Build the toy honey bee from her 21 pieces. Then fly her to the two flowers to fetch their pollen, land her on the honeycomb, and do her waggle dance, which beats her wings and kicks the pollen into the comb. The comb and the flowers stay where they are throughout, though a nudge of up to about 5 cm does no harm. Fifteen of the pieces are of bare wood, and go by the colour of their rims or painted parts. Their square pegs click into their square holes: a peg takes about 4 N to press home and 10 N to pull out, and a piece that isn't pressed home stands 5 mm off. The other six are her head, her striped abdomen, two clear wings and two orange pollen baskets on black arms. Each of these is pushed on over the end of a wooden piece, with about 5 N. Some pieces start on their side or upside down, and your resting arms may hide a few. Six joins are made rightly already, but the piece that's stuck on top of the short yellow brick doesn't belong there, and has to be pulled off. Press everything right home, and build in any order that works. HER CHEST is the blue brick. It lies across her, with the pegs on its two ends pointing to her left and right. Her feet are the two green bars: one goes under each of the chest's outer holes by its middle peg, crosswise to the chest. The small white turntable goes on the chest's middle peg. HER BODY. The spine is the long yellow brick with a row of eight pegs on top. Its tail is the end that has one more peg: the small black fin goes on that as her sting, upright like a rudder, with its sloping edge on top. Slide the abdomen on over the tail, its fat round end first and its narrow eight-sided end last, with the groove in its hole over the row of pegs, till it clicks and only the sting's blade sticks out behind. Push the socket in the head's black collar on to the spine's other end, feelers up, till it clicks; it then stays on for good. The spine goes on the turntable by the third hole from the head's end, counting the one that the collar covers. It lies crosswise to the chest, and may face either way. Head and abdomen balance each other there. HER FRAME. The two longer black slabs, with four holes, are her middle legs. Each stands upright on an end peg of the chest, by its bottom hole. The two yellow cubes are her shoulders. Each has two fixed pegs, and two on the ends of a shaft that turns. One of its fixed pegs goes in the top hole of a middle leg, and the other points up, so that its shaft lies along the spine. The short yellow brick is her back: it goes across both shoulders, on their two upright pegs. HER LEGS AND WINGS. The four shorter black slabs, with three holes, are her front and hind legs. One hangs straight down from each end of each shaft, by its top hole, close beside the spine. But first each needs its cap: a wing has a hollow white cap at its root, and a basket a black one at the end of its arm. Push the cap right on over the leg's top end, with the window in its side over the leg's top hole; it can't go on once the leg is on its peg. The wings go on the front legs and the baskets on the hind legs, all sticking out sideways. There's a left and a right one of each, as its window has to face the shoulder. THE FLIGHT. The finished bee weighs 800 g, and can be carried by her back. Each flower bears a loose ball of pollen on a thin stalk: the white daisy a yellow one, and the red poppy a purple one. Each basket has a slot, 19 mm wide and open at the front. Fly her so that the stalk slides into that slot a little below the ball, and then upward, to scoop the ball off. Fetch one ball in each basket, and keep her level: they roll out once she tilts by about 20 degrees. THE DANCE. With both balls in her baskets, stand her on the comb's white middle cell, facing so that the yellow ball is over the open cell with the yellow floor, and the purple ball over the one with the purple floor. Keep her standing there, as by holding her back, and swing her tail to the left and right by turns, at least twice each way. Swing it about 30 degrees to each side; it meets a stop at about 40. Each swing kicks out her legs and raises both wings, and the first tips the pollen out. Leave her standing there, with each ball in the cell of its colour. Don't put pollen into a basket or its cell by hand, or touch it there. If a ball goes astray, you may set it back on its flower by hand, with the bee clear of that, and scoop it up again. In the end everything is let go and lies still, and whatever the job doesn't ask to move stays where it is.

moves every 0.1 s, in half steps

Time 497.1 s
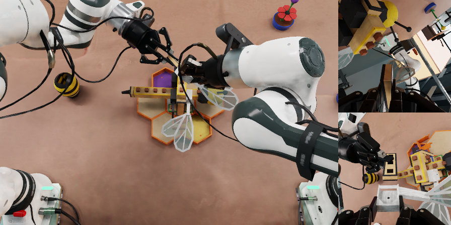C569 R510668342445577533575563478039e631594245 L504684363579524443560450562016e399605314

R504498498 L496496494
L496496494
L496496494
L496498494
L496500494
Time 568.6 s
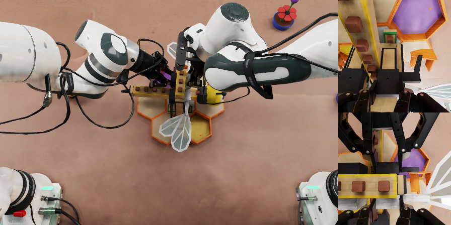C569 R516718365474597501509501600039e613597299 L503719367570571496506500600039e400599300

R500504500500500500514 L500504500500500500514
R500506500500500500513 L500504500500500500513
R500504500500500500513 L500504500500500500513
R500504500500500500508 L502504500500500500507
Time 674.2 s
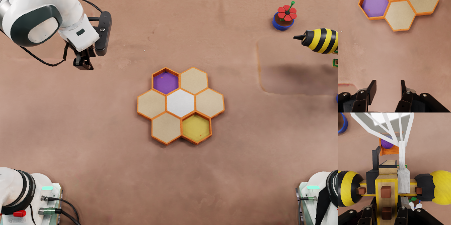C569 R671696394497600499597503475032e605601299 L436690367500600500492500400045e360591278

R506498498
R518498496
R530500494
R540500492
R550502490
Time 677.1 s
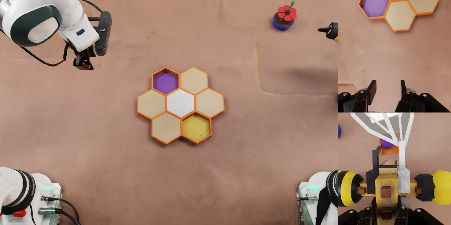C569 R686682391499600502597501475032e608600300 L436690367500600500492500400045e360591278

R502488494494502504490
R502488494494502504490
R502490496494502504490
R502492500
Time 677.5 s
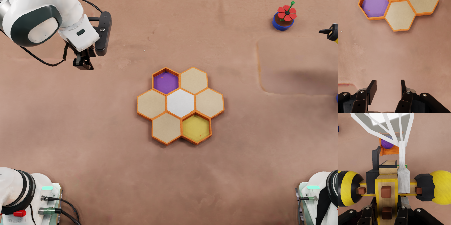C569 R686680389500600499597500475032e609600300 L436690367500600500492500400045e360591278

R500496504
R500500506
R500504506
R498504504
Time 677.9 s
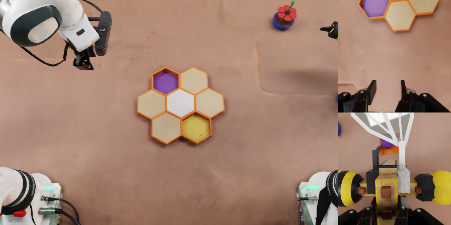C569 R687680390497600499597503474032e612598300 L436690367500600500492500400045e360591278

R498504502
R498502500
hold
hold
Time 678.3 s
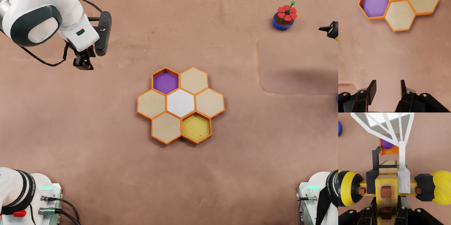C569 R686680390496600499597503475032e613598300 L436690367500600500492500400045e360591278

hold
R504500496
R504500496
R500476496
R498452496
R472448490500496496490
R446452486500494496490
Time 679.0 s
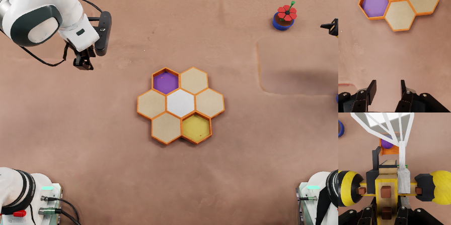C569 R685675390496600499597503475032e612598299 L436690367500600500492500400045e360591278

R420476480500490496490
R402496478500488496490
R398512476502488496490e416522450
R398524472504490498490e416526446
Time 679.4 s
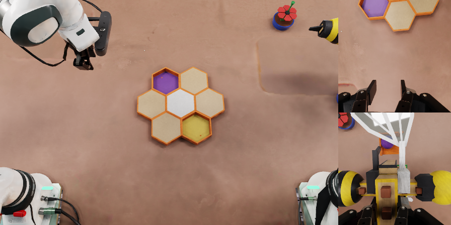C569 R672673389498600496598501482032e605599294 L436690367500600500492500400045e360591278

R400528470506490500490
R404528470506492500490
R408526470506490500490
R408524470506490500490
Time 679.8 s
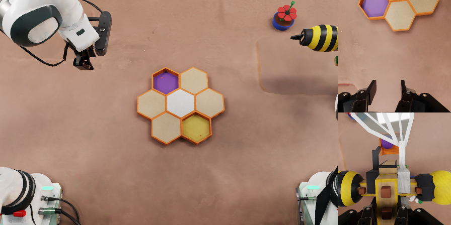C569 R657676386498600495599501488032e596602288 L436690367500600500492500400045e360591278

R408522470506490500490
R406522468508490502490
R406522468508490502490e448528428
R408522468508490502490e454526426
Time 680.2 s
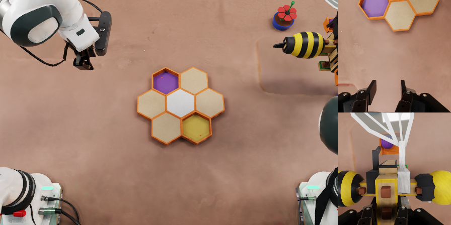C569 R643679384499600495600501495032e590605281 L436690367500600500492500400045e360591278

R408522468508492502490
R408522470508492502490
R412522470508492502490
R412522470508492502490
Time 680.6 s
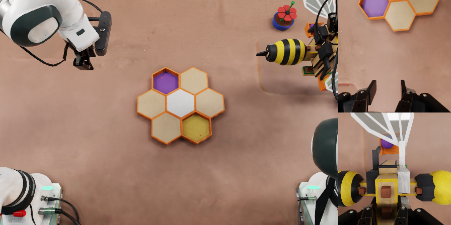C569 R628681381500600495600501501032e586607273 L436690367500600500492500400045e360591278

R412524470506492502490
R412524470506492502490e476526436
R412526472506492502490e480524438
R410526472506492504490
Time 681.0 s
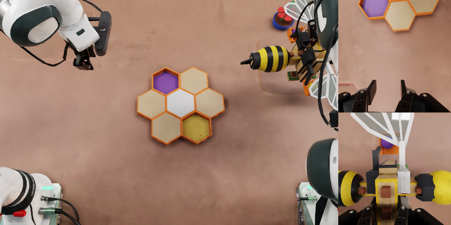C569 R614684378500600495600500507032e584610266 L436690367500600500492500400045e360591278

R412526474506492504490
R414526476508492504490
R414526476508492504490
R416526476508492504490
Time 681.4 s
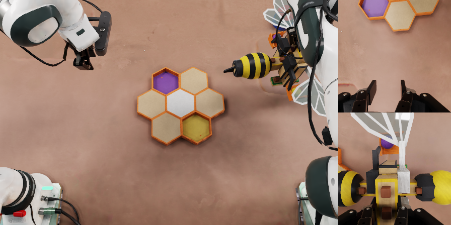C569 R599686375500600495599501514032e583611260 L436690367500600500492500400045e360591278

R416526478508492502490e492520452
R416524478508492502490e496518454
R416522482508492504490
R412520486508492504490
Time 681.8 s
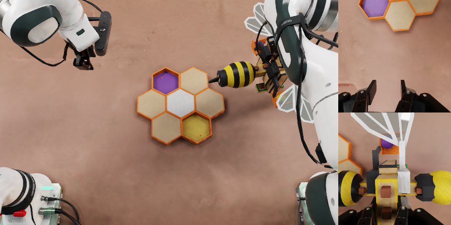C569 R587690371501600495598500519032e582613255 L436690367500600500492500400045e360591278

R412518490508492504490
R410516492508492504490
R410514494508492504490
R408514494508492506490
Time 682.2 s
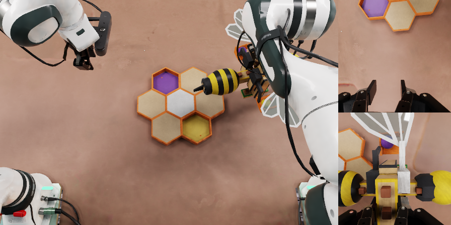C569 R572693367501600494597500526032e582614253 L436690367500600500492500400045e360591278

R410512494508492506490
R408512494508492506490e498508482
R408512492508492506490e500506486
R406512492508492506490
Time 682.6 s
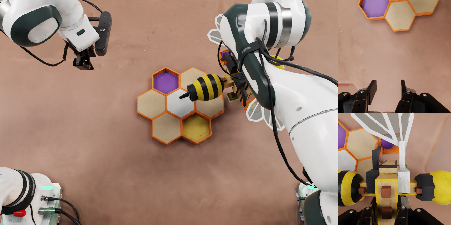C569 R558696365502600495595499532032e581615252 L436690367500600500492500400045e360591278

R404514490506492508490
R402512492506492508490
R402512492506492508490
R402510494504492508490
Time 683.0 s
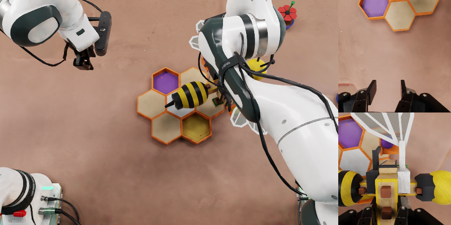C569 R544699361503600496593499538032e580617251 L436690367500600500492500400045e360591278

R402510498504492510490e494502512
R404508500504492510490
R404508502504492510490
R400508500502492510490
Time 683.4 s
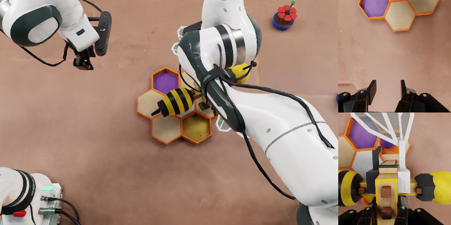C569 R531702359504600497590498543032e578618253 L436690367500600500492500400045e360591278

R400506500502492510490
R398508500502492510490
R400508500502494510490
R412506504502494510490
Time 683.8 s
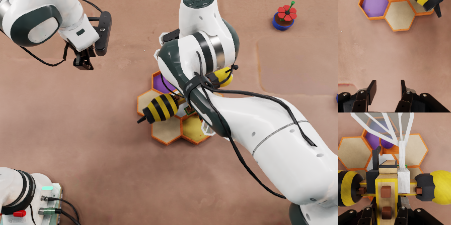C569 R517705356504600496587499549032e575620256 L436690367500600500492500400045e360591278

R430514508502496510490
R448520512504498510490
R468516516504502508490
R480518518506504508490
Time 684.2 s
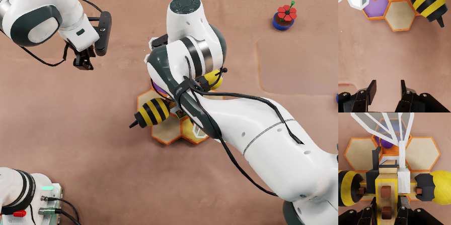C569 R510709355503600495586500551032e573623258 L436690367500600500492500400045e360591278

R486518518506504508490
R488518518506504508490
R488512516504504508490
R490510516504504508490
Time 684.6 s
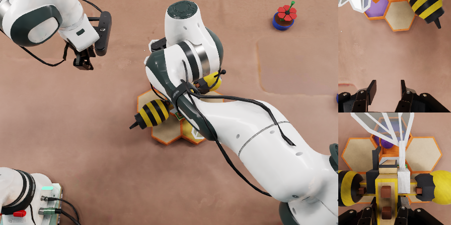C569 R510712355504600496586499551032e572624258 L436690367500600500492500400045e360591278

R490508516504504510490
R490508516504504510490
R490510516504502510490
R490514516504502510490
R490514516504502510490
R490512516506502510490
R490512514506502510490
R490512514506502510490
R490512514506502510490
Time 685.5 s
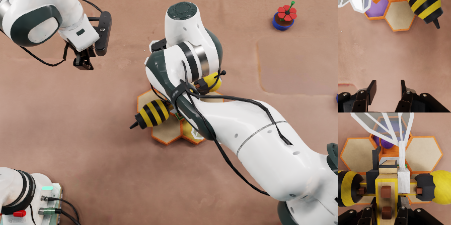C569 R510713355504600495586499551032e571625259 L436690367500600500492500400045e360591278

R490512514506502510490
R492512514504502510490
R492514512504502508490
R492514512504502508490
R492514512504502508490
R492514512504502508490
R492506512504502510490
R494500512506500510490
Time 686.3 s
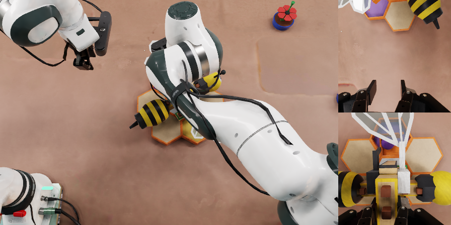C569 R510713356503600496586500550032e571625259 L436690367500600500492500400045e360591278

R494492512506500510490
R494486510506500510490
R498486506504498508490
R502486504504498508490
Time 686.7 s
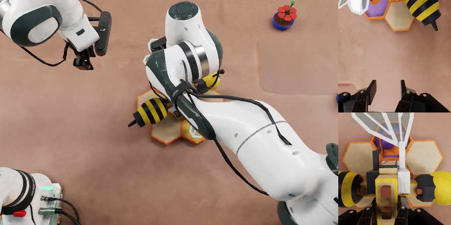C569 R509713356502600497587500550032e571625259 L436690367500600500492500400045e360591278

R502486504504498508490
R502486502504498508490
R502486502502500508490
R502486500502500506490
R504488500
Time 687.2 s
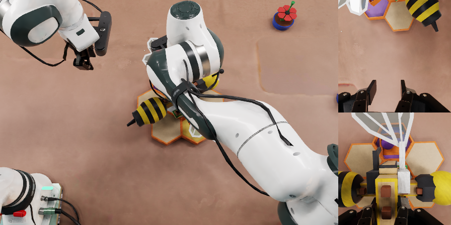C569 R508712357500600498586501550032e571625258 L436690367500600500492500400045e360591278

R506490500
R504496500
hold
hold
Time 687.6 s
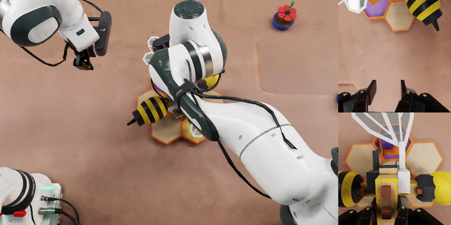C569 R509711357498600499586502550032e572624257 L436690367500600500492500400045e360591278

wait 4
R498506502
R498510504
R498514504
R498518504
R498520504
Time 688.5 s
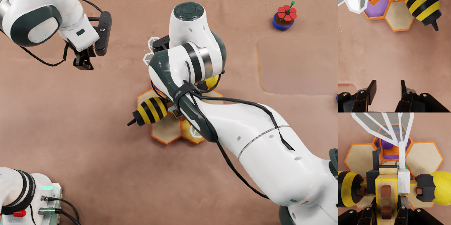C569 R509712357499600499586502550032e572625256 L436690367500600500492500400045e360591278

R498520504
R498520506
R498520506
R498518506
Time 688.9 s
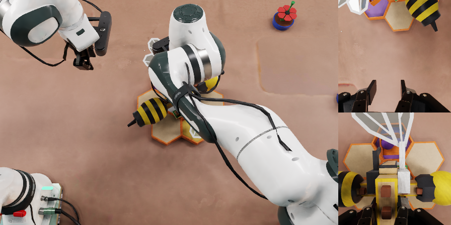C569 R509714357499600499586502550032e571626256 L436690367500600500492500400045e360591278

R498518506
R498518506
R498518506
R498518506
R498518506
R498518506
R498518504
R498518504 L514520482494490498500
R498518504 L528538462486480496500
R498518504 L532544458484478496500
R498518504 L542556450482472496500
R498518504 L552562446480468496500
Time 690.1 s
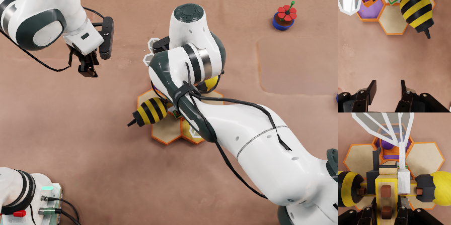C569 R509714357498600499586502550032e571626257 L439695361503600492500492400045e362591279

R500518504 L548556452482470498500
R500518504 L552560450482470498500
R500518504 L554562446480468496500
R500518504 L550552452482470496500
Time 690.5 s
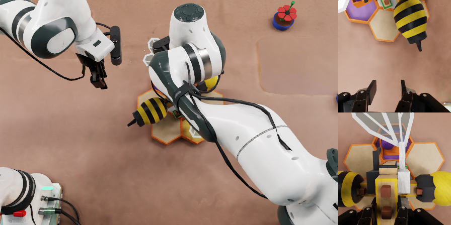C569 R509714357498600499586502550032e571626257 L446703354507598482513482403045e367590282

R500518504 L550556448482470498500
R500518504 L552558446480466498500
R500518502 L546552452482470498500
R500518502 L548556450482470498500
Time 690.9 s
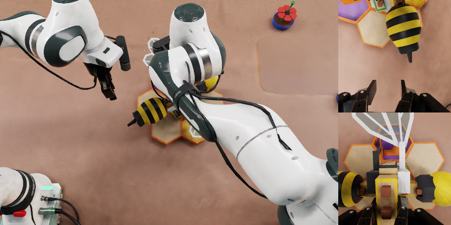C569 R509714357498600499586502550032e571626257 L451710347511596474525472407045e372590284

R500518502 L546554452482470498500
R500518502 L544552452482472498500
R500518502 L534540464488478500500
R500518502 L530534470490480500500
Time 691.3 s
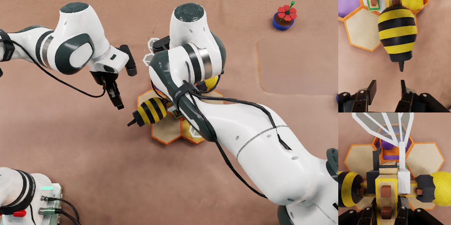C569 R509714357498600499586502550032e571626257 L456716341516593468533464413045e377591286

R500518502 L528528472492480500500
R500518502 L528526472492482500500
R500518502 L524526474492484500500
R500518502 L522524476492484500500
